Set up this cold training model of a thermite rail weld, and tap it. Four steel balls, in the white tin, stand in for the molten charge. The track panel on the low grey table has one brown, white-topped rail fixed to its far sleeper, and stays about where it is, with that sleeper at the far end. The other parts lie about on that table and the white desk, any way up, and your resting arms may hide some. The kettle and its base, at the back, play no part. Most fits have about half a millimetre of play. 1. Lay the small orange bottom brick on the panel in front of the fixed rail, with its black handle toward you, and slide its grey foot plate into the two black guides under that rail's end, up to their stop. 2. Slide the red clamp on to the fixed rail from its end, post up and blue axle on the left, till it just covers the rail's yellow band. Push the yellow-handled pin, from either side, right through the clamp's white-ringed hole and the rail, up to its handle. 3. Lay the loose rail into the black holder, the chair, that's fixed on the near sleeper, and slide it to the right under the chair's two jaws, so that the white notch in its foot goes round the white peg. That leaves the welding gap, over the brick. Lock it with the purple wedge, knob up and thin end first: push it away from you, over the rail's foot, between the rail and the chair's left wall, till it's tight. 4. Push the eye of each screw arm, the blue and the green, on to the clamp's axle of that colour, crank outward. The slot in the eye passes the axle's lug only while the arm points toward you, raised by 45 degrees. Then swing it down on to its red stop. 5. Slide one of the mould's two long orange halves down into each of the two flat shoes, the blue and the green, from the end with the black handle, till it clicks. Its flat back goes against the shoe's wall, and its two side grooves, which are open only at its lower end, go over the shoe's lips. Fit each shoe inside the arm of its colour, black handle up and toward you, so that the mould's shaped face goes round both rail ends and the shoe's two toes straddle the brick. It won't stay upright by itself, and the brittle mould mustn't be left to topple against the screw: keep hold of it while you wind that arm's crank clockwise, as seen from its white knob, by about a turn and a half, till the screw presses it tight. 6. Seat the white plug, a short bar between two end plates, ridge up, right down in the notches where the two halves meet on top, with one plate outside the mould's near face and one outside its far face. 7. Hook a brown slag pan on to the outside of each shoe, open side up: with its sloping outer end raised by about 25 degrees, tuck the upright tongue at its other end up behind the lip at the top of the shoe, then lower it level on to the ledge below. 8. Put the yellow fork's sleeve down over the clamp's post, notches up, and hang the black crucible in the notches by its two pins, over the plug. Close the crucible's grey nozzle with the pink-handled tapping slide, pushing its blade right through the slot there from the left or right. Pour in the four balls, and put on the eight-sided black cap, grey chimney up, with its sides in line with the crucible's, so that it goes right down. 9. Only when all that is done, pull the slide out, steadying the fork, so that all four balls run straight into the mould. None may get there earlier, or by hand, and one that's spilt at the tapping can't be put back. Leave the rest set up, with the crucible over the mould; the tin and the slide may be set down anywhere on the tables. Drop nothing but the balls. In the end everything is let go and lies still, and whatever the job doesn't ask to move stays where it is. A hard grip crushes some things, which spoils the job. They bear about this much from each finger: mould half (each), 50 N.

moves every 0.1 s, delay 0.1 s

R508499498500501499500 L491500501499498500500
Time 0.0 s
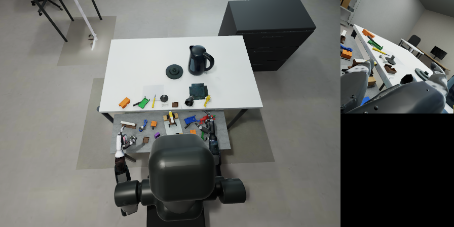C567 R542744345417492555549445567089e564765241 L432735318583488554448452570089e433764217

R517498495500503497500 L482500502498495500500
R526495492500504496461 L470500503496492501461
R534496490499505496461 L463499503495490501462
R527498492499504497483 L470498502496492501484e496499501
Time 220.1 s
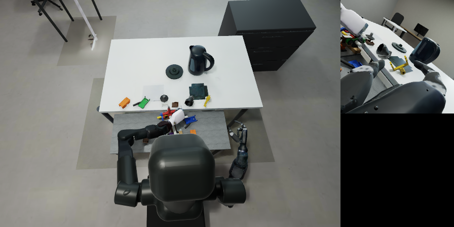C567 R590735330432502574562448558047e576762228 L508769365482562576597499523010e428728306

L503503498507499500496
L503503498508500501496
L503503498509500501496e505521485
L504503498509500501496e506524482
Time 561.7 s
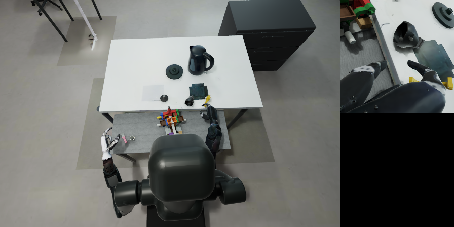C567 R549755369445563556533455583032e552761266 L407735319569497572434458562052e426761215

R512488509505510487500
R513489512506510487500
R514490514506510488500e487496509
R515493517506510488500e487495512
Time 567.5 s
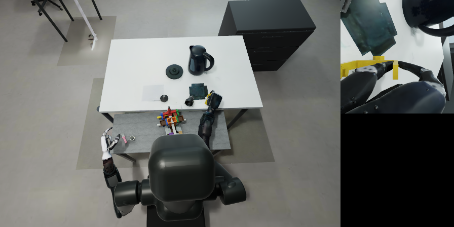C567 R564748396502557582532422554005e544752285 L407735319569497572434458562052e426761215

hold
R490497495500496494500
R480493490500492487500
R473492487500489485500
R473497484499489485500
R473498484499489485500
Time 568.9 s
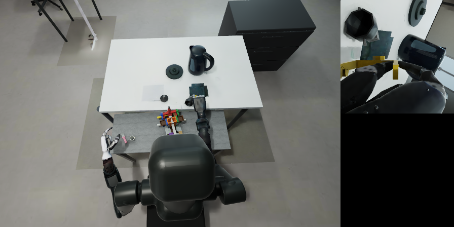C567 R533738382498553585463421549005e554758275 L407735319569497572434458562052e426761215

R478495491503489485500e527498503
R480496491503490484500e531496505
R482496491503490483500
R483496491503490483500
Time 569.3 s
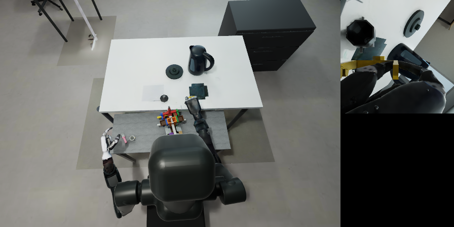C567 R523737378496550586441429539005e561757276 L407735319569497572434458562052e426761215

R481494491503489484500
R479495490503489484500e531487514
R479495490504489484500e534484517
R480495489505489484500
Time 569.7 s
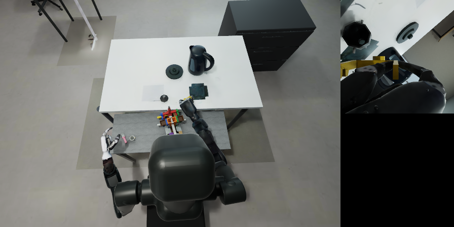C567 R514736373493548588423442525005e569755280 L407735319569497572434458562052e426761215

R480495488505489484500
R477495487504489485500e522481519
R474496486504488485500e523477523
R475495486505488484500
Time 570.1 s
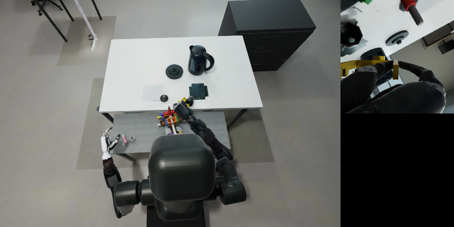C567 R505736367488544589410457509005e576749286 L407735319569497572434458562052e426761215

R476494487505488485500
R474495486505488485500e511474526
R473496485505488485500e510471528
R477495488506489485500
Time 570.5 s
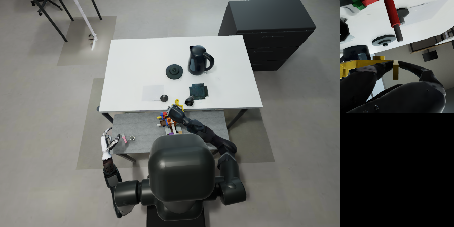C567 R496736361483542589404473494005e580743293 L407735319569497572434458562052e426761215

R482494491506491488500
R486496494504493491500e504475521
R489500494503494491500e505473521
R492499496504495491500
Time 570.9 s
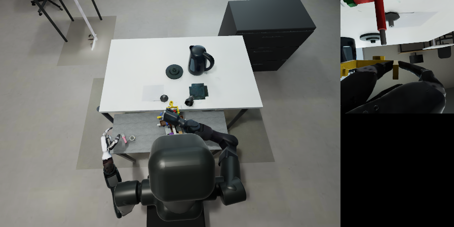C567 R487736355477540589403491479005e580734302 L407735319569497572434458562052e426761215

R494497498504496493500
R494499497502496494500e502478515
R497504499501498496500e505479513
R501504502
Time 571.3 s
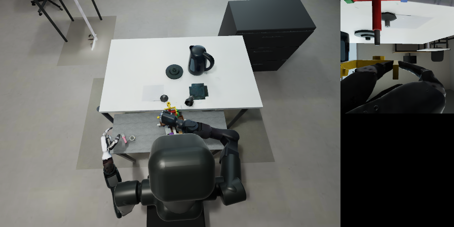C567 R484736353476539589403499474005e581728307 L407735319569497572434458562052e426761215

R504505504
R504508503
R503507502e503492503
R502504501e503491504
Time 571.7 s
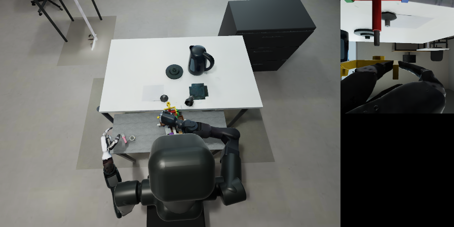C567 R484737353475537589404500473005e581725309 L407735319569497572434458562052e426761215

R503502502
R503498504
R503500503
R502501502
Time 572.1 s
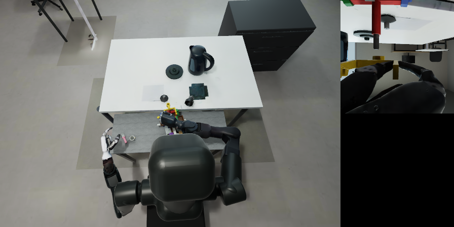C567 R484739353475538589404501473005e582723309 L407735319569497572434458562052e426761215

R502501501
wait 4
R502503500
R503505500499499499500
R503506501
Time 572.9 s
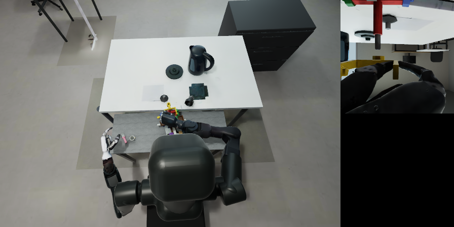C567 R485739353476538589404501473005e582723309 L407735319569497572434458562052e426761215

R503506501
R503507500499499498500e503491504
R502506499e503491504
R501503500
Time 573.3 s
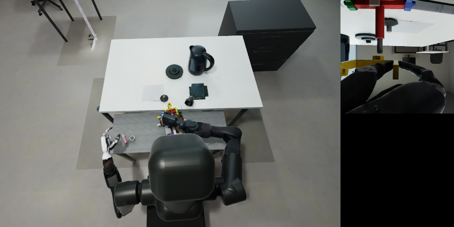C567 R486741353475540588404502473005e583722310 L407735319569497572434458562052e426761215

R500499501
hold
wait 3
R497500498501499501500
R495500498500498501500
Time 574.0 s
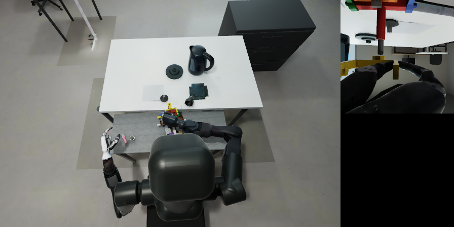C567 R486741353475540588404502472005e583721310 L407735319569497572434458562052e426761215

R496500498
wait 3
R499502499
R500503499
R499504498
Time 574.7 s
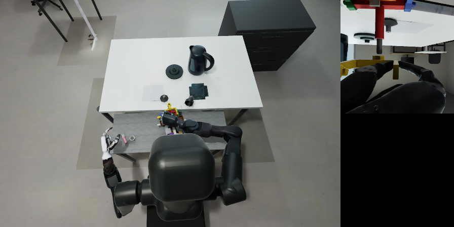C567 R486741353474539588404502471005e583721310 L407735319569497572434458562052e426761215

R499504498
R499503499
Re499496502
Re499496503
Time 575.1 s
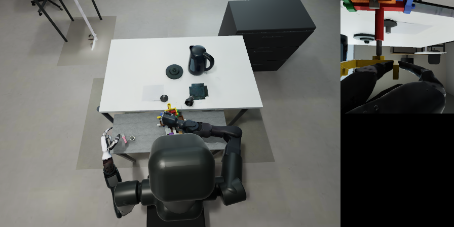C567 R485742353474540588404502471005e583721310 L407735319569497572434458562052e426761215

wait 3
R500502500
R500503500500499499500
R500504500
R500505499
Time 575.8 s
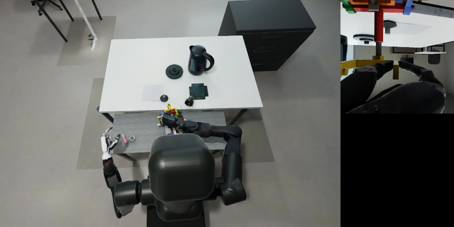C567 R485743353474539588404502471005e583720310 L407735319569497572434458562052e426761215

R500507499
R500508499
R500506500
R500506500
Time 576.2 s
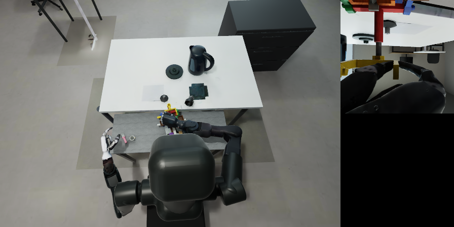C567 R485743353473539588405502470005e583720310 L407735319569497572434458562052e426761215

R500505500
R500505500
R500506500
R500505500
R501505500
R501503499
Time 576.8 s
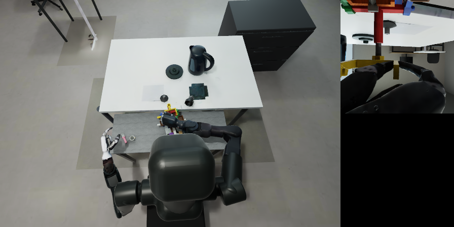C567 R485744353473539588405502470005e583721310 L407735319569497572434458562052e426761215

hold
R500498500
hold
R500503500
R499506499
R500508499
R500509500499499500500
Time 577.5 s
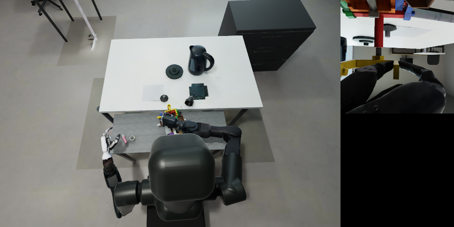C567 R485746353474539588405503470005e583721310 L407735319569497572434458562052e426761215

R500507500
R500506500
R500506500
R500507500
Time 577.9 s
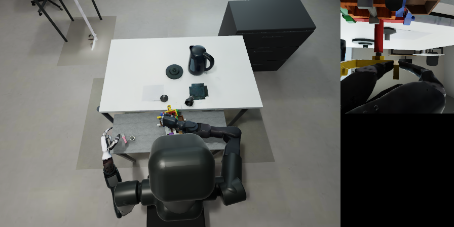C567 R485748353473540587405503469005e583722309 L407735319569497572434458562052e426761215

R499507500
R499504500
R500502499
hold
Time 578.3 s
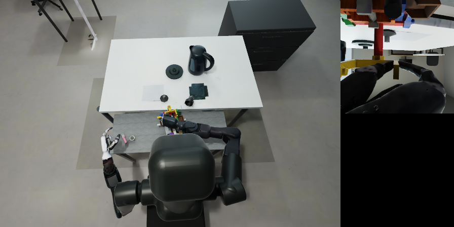C567 R485750353473540587405502469005e583723309 L407735319569497572434458562052e426761215

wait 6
R500501500
R500501501500500499500
R500502501
R500502501500500498500
R500502501
hold
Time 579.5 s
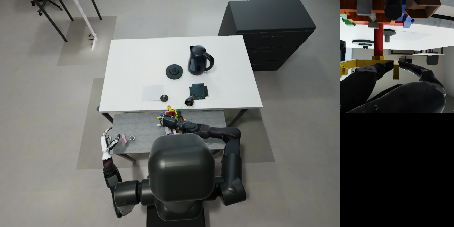C567 R485750353473540588405503469005e583723309 L407735319569497572434458562052e426761215

hold
hold
hold
R500501500500500500537
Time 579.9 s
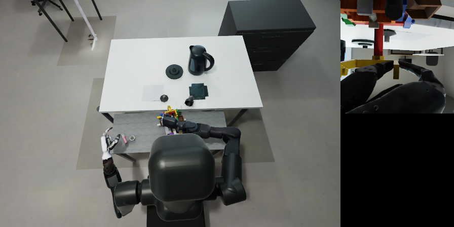C567 R485750353473540588405503469005e582723309 L407735319569497572434458562052e426761215

R500500500500500500537
R500499500500500501522
R500495501500500502505
R500496500
